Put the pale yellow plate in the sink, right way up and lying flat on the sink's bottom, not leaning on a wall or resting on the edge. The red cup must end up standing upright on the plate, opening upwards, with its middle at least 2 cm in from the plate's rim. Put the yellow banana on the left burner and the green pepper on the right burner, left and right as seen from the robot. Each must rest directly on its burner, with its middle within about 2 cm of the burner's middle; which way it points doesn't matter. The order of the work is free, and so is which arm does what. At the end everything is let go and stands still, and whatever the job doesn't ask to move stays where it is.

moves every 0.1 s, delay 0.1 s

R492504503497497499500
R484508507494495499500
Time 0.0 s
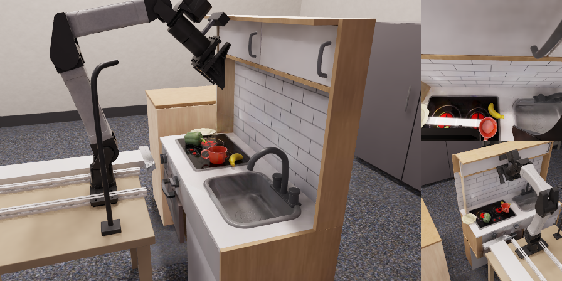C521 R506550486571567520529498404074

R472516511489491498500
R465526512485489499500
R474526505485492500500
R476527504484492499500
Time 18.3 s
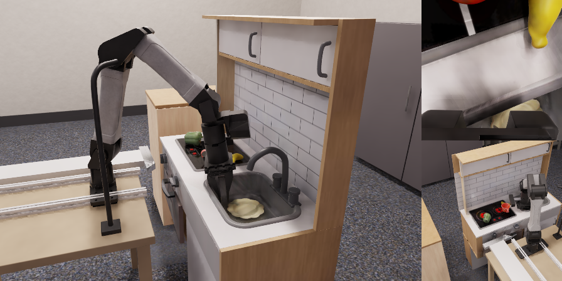C521 R509616443516599500599484498016

R514436507499505488500
R509437516500512488500
R505437522501518488500
R503444528502523488500
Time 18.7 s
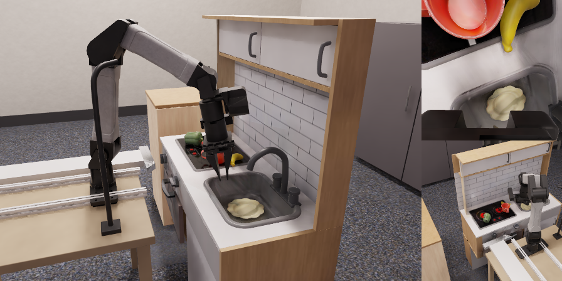C521 R508602448519598500598481495016

R502451529502526487500
R501462523502524488500
R499471524502524489540
R498476528502525490540
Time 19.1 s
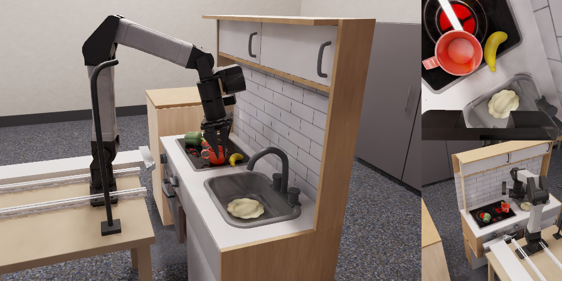C521 R507593458524597499594476477024

R498478531501523490540
R498480533502524489521
R498483533502525489507
R499485532502525490500
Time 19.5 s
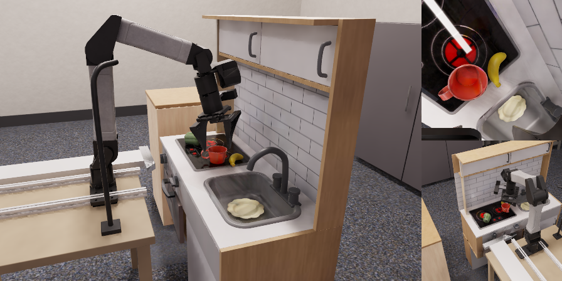C521 R504592470526596495589474462074

R503485520502520491500
R504488516501518491500
R503490515501516492500
R503490518501514492500
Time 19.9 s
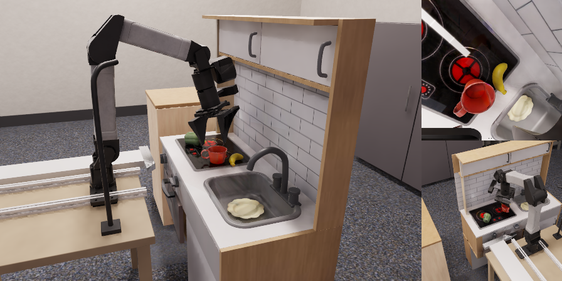C521 R502591478529595492580471448074

R505490517501513493500
R506489513501512493500
R507489511501511493500
R507489507501509493500
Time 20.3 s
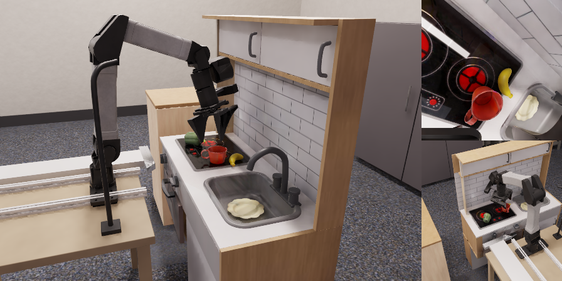C521 R501591484530595490575470441074

R507489507501508494500
R506489507501507494500
R506490509501507494500
R506490510501507494500
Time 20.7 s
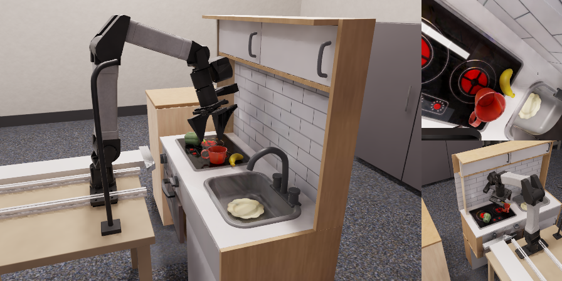C521 R500591485530595488572469437074

R507490507501506494500
R508489504501505494500
R509489502501504494500
R509489502501503494500
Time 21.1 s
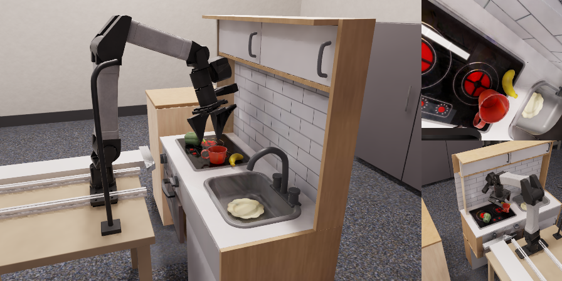C521 R499592487530594488570469435074

R509489502500503495500
R507490502500502495500
R505493501500501497500
R501498500
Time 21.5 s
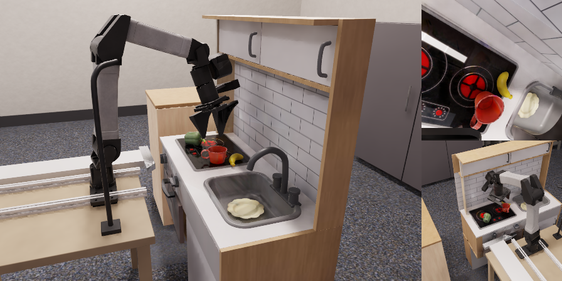C521 R501589488534593487567466434074

hold
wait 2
R501506498
R501513496499500502500
R503521495
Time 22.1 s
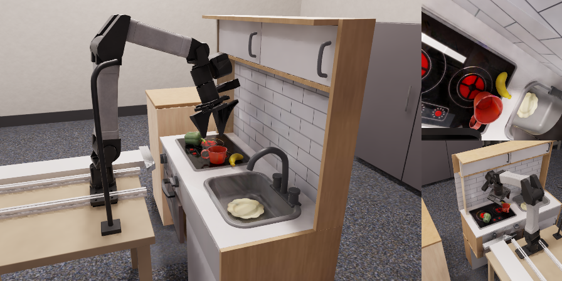C521 R502589488535593487566466433074

R502528493499500503500
R499528491498500504500
R496527488497500506500
R497524489498500505500
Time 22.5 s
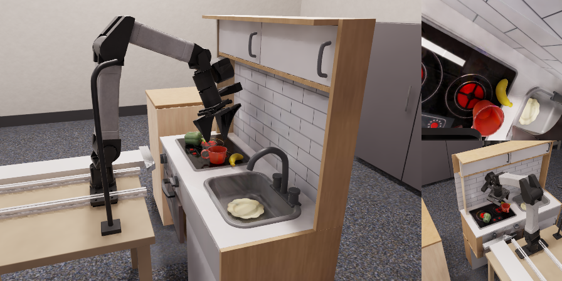C521 R504593488537592488565465433074

R498523490498499504500
R497522490498499505500
R495520490498499505500
R496519490498499504500
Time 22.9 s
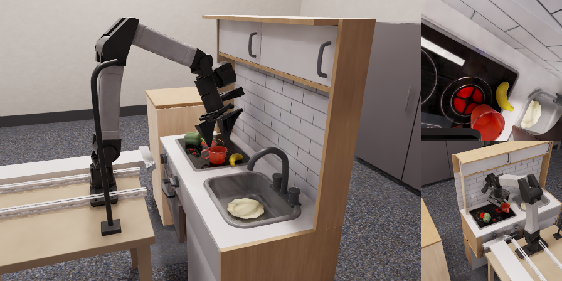C521 R506597488537592487565465433074

R497519491499499504500
R496518492499499504500
R495516492499499504500
R495514493499499504500
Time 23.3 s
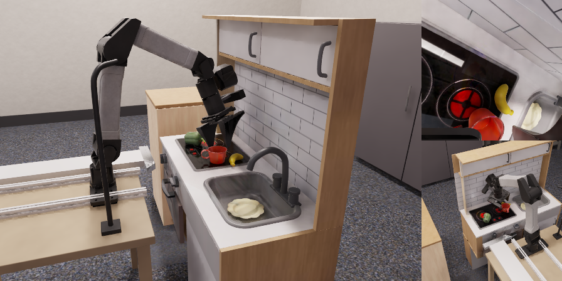C521 R507598487537592487565464433074

R495513493499499504500
R495513493499499504500
R495513493499499504500
R494513493499499504500
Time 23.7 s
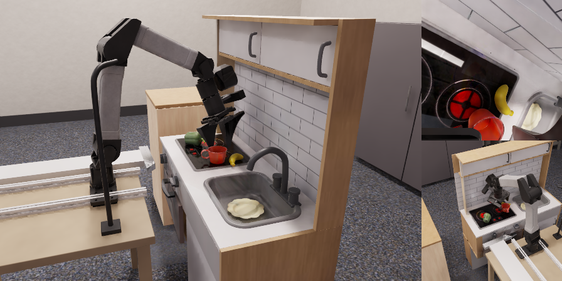C521 R507599487538592487565464433074

R494513493499499504500
R494513493499499504500
R494511495499500504500
R496507498
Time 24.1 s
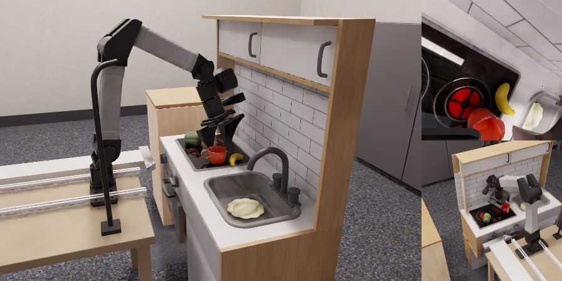C521 R506601486536592486566465433074

R498503500
hold
hold
hold
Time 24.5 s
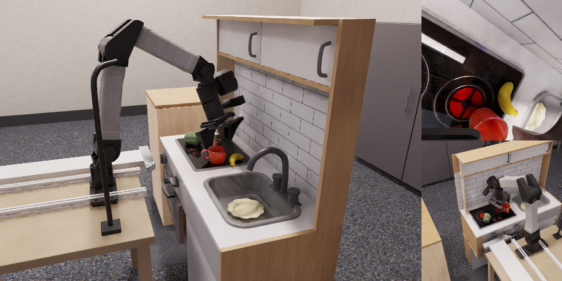C521 R506602486534593487566466434074

R500500500500500500495
R500500500500500500495
R500500500500500500493
R500500500500500500493
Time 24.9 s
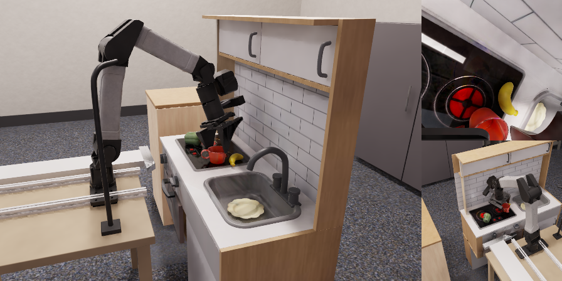C521 R506602486534593487566466434066

R500500500500500500493
R500500500500500500493
R500500500500500500495
R500500500500500500493
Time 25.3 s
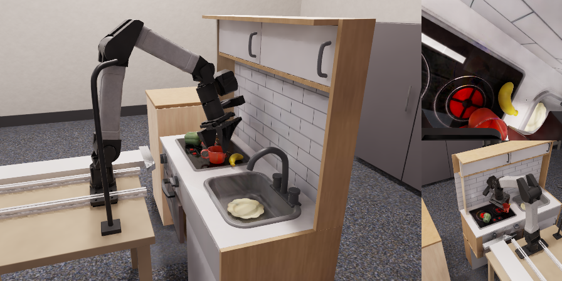C521 R506602486534593487567466434057

R500500500500500500495
R500500500500500500495
R502488501501500498506
R505477502502500496500
R501466496502498496500
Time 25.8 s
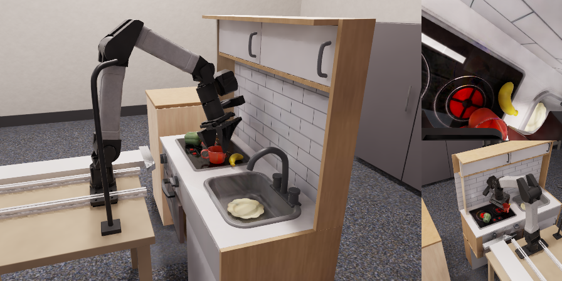C521 R505602485534593486567466434056

R500455491502495495500
R495451484502491495500
R491453480502487495500
R489462480501486496500
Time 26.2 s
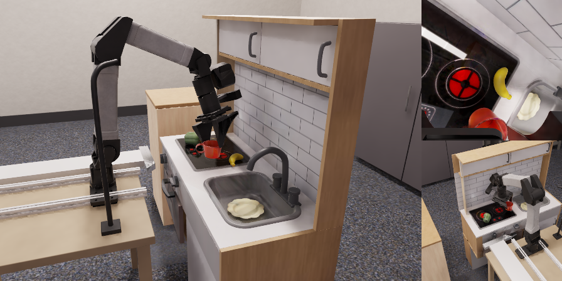C521 R502594480533594487570467437056

R489470475501482498500
R488477469499479500500
R491483474499481500500
R499491474499480499500
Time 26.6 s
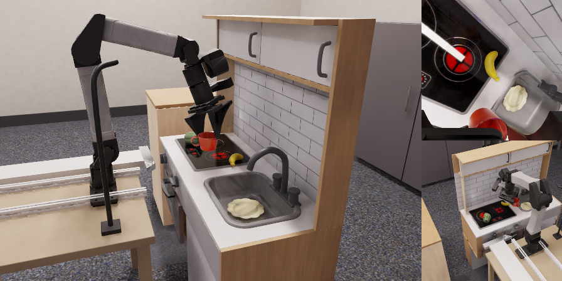C521 R499585471536593493577466446056

R505499471499478500500
R506503471499480500500
R511505472499479500500
R514507474500478499500
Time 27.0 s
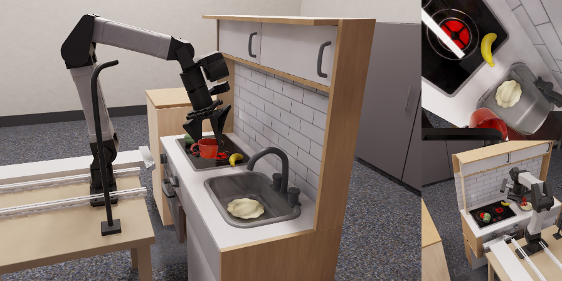C521 R500587459535594497585468459056

R516509473500478499500
R522512475500477500500
R528513478499476499500
R531509481499477498500
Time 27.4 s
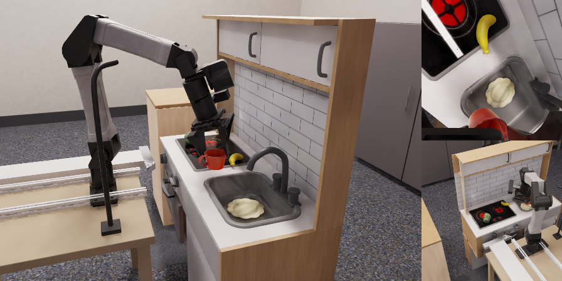C521 R505591449534594504591468473056

R536506486499478496500
R543504488500478495500
R544502490500480494500
R539508492499483495500
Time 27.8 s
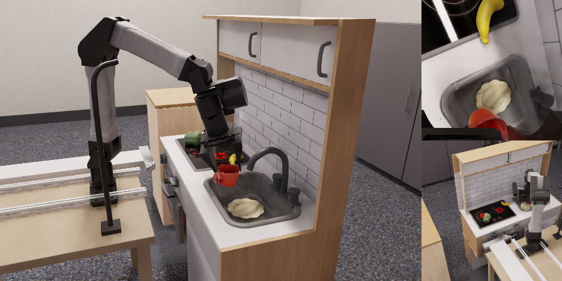C521 R513599443531595511595470491056

R535514494499484496500
R524520497500489497500
R515519499500493497500
R508514500500496498500
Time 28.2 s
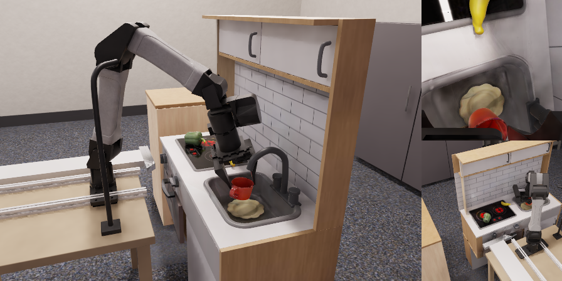C521 R521607441531594516595469503056

R501517502
R499518502
R499516501
R499512501
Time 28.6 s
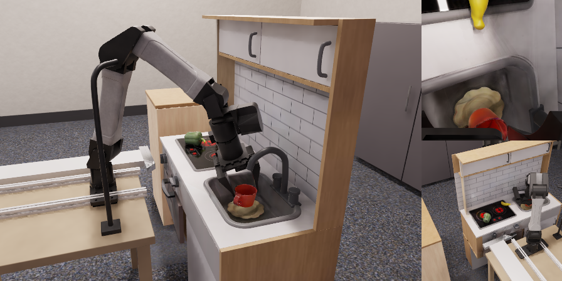C521 R523612441531594516594468506056

R500508501
R501507501
R502508501500499499500
R502509501
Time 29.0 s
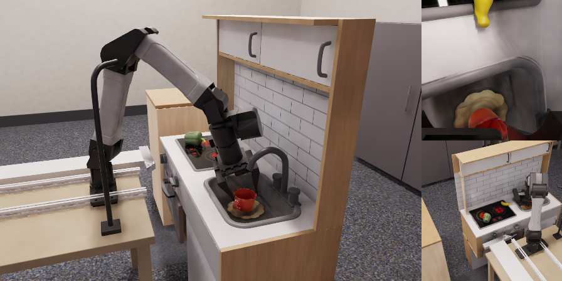C521 R523614441531593516594467506056

R501506501
R502502501499499499500
R503500501
R502500501
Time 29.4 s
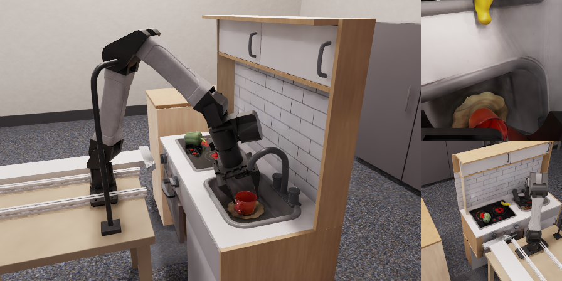C521 R523616441533593516594466506056

hold
hold
hold
R500500501500500500518
R500500501500500500518
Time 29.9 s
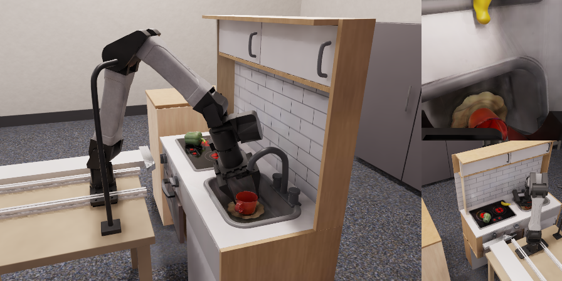C521 R524616441533593516594466506059

R500500501500500500511
hold
hold
hold
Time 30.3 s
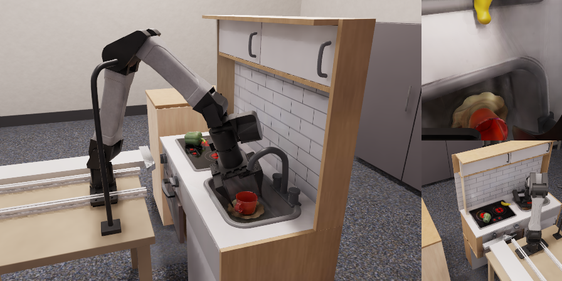C521 R523616441533593516594466506074

hold
R503486499499500498500
R506474498499500496500
R504461502498499497500
R505448507498497495500
R505437516496492494500
R501435526494488494500
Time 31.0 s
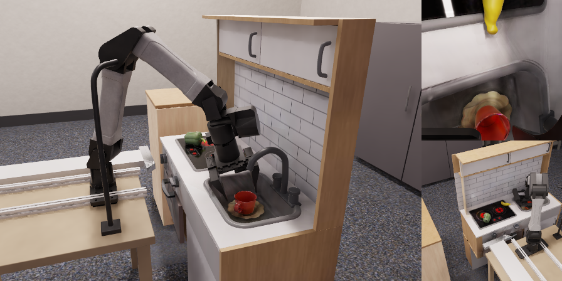C521 R520611442528594518595470507074

R494440537492483496500
R490445543491480497500
R489457541492481498500
R490468537492483498500
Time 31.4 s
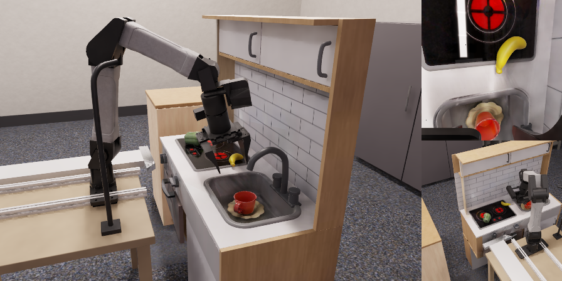C521 R514598456521596518593474526074

R488476533493485498500
R487480534493486498500
R486482535493487498500
R484486536494487499500
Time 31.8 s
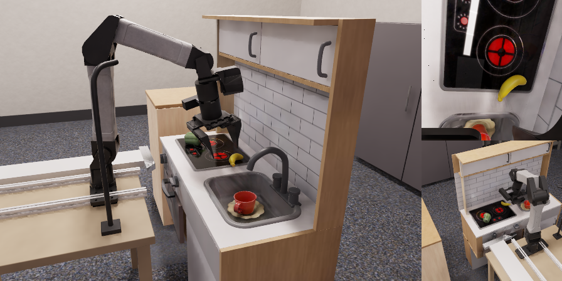C521 R509593470516597516587478544074

R487490523495492500500
R488491522495493500500
R487492527495492500500
R485491536495489500500
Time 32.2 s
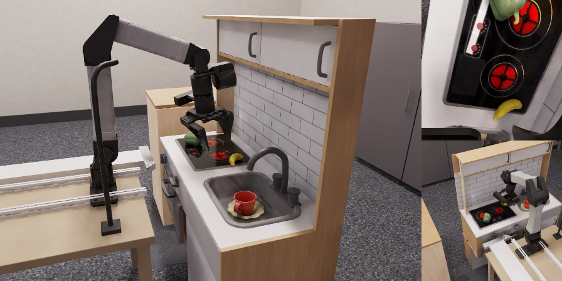C521 R505593480512598513580482557074

R490491526496493500500
R490490525496493500500
R491490528496492499500
R489490537496490499500
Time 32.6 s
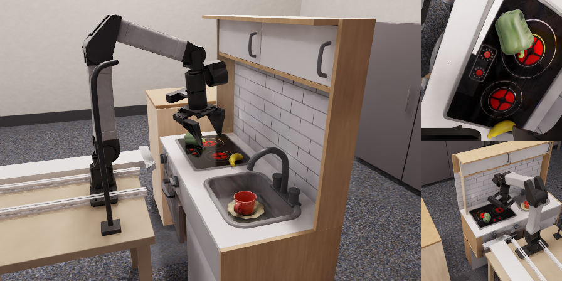C521 R499593490508599510573487567074

R493491528497493499500
R493491528497493500500
R492490531496492500500
R490490537496490500500
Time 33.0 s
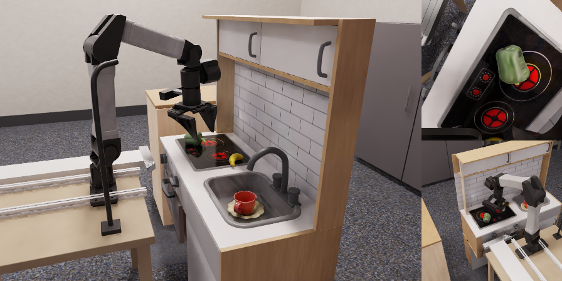C521 R494593501504600507564492576074

R494491529498493499500
R496491524498495498500
R496490521498496499500
R495490522498495499500
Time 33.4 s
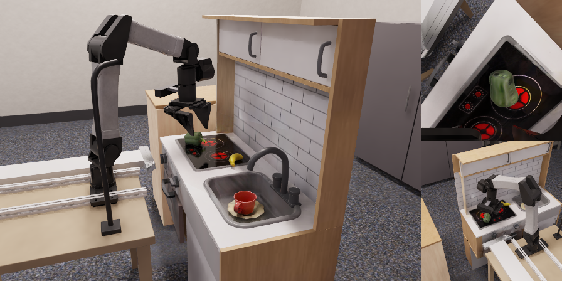C521 R490593510501600504556496583074

R497491520499496499500
R499491516499497498500
R499491513499498498500
R500491510
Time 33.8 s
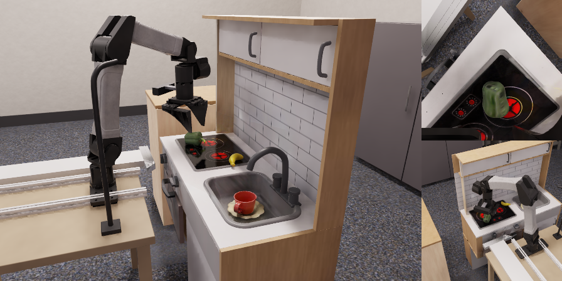C521 R488593516500600502551498586074

R501491509499499498500
R501491509499499498500
R500492511499498499500
R499492512
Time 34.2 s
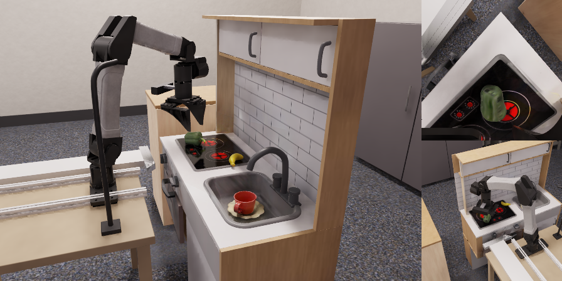C521 R487592518500600501549499587074

R501492509500499498500
R502491506
R503491504
R503491504
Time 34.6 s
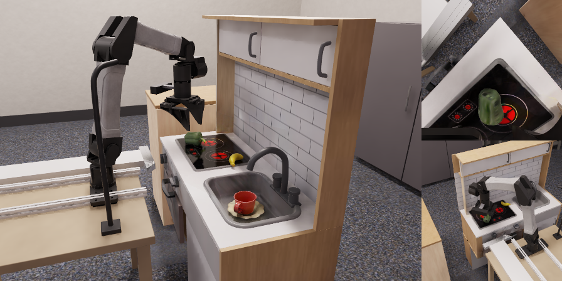C521 R486592520499600500547500588074

R503492504
R503492504
R503493504
R502496502
hold
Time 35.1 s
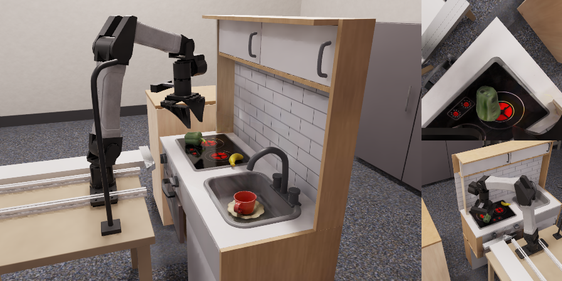C521 R487590521501600501547499588074

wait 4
R498507500499499501500
R497514499
R495522498498499502500
R495528496498500502500
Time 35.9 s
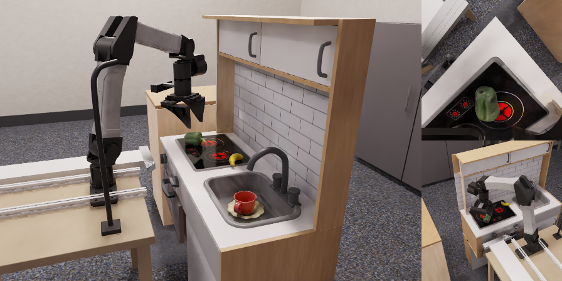C521 R487591521501600501547499588074

R494527494497500503500
R494525494497500503500
R495521495
R495520495
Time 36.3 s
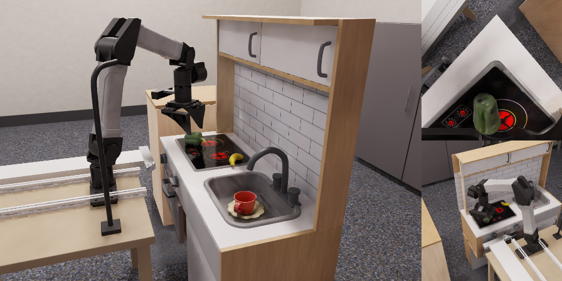C521 R487597521501600500547500588074

R495519494
R495517494
R496516495
R496516495
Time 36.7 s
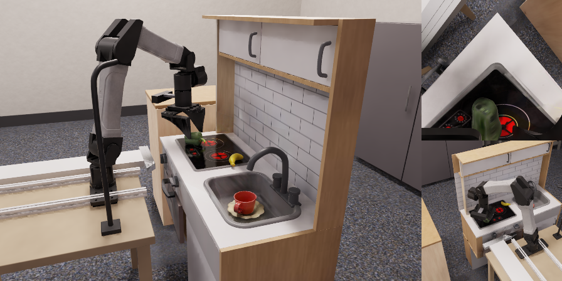C521 R487600521501600500547500588074

R496515495
R496513495499500501500
R498510496
R497509495
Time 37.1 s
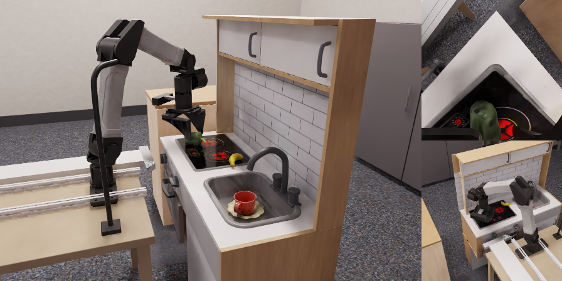C521 R487602522501600500547500588074

R496508494
R497508494
R496508494
R496508494
R497506495
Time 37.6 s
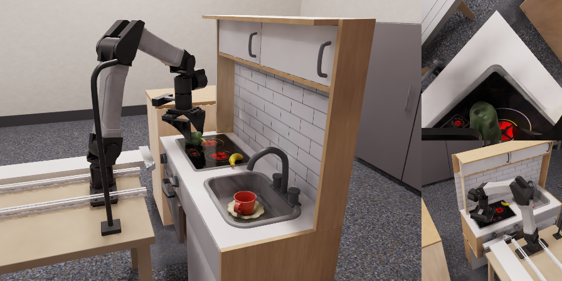C521 R487603521501600500547500588074

R499503498
hold
hold
hold
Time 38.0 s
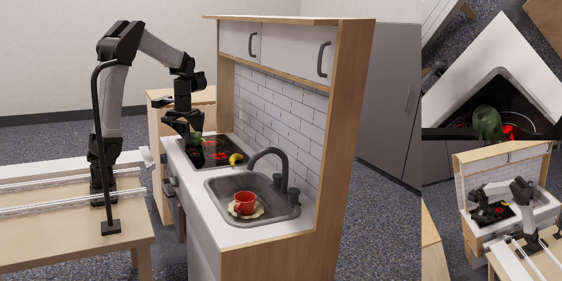C521 R486604520500600499547501588074

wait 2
R500499500501500499460
R500499500501500500460
R500498499500500500460
R500497500501500500460
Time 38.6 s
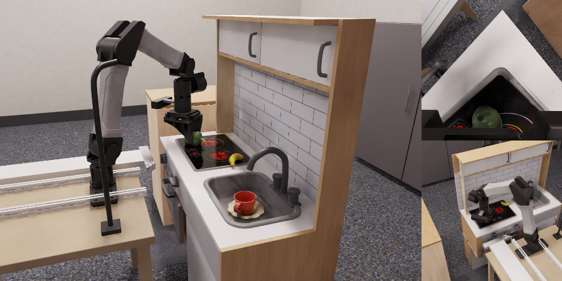C521 R486605520500600499547501588041

R500497501501500500460
R500497501501500500461
R500498501501500500461
R503488501502501498490
R507478502504501497490
R515474493504504497490
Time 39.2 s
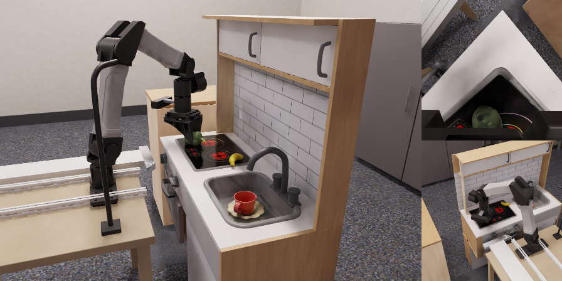C521 R486605520500600499547501588040

R523472486504507496490
R530481477503509497490
R531491473501509499490
R529497473500508500490
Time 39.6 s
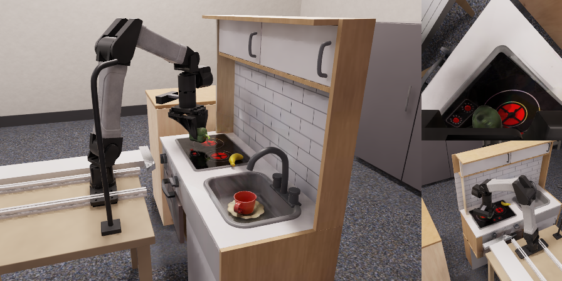C521 R492599514501600500555500584040

R530499473500507500490
R528501475500507500490
R526503477499506501490
R520504484499504501490
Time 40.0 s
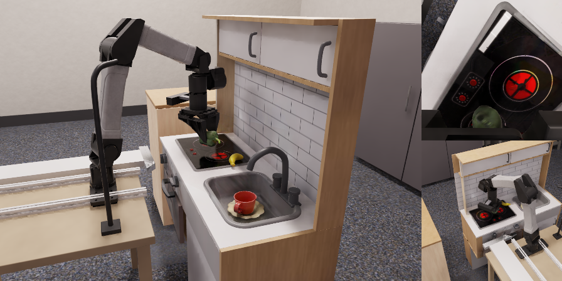C521 R500599503501600500563499577040

R517506487499503501490
R515507489
R514507489500502501490
R513507491500502501490
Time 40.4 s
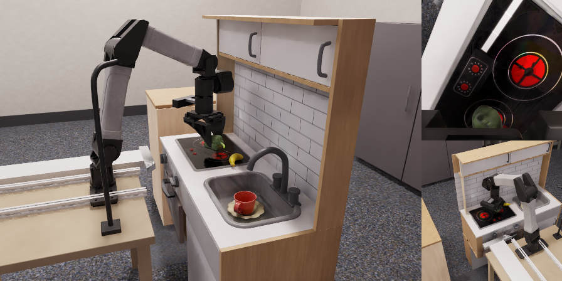C521 R503600498499600499567501575040

R511506494
R509508497
R508509499
R506512499500501501490
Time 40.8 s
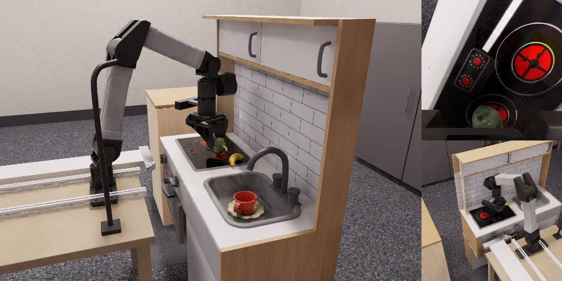C521 R505601496499600499568501574040

R503513498
R503512499499501502490
R504510500500500500490
R503509499
